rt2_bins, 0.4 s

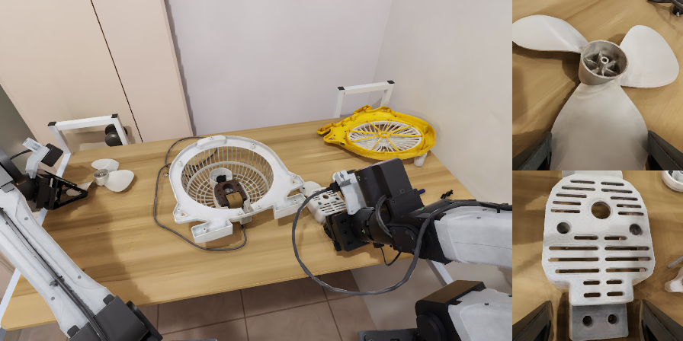R 236 -129 24, 61 22 -76, 33 -94 -1, 59. L 371 462 25, 48 -61 -62, -62 -74 25, 62. Camera -140 38 538, 73 0 -68, -4 -100 -4

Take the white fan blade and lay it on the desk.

0 128 128 128 128 128 128 101 128 128 128 127 128 129 110
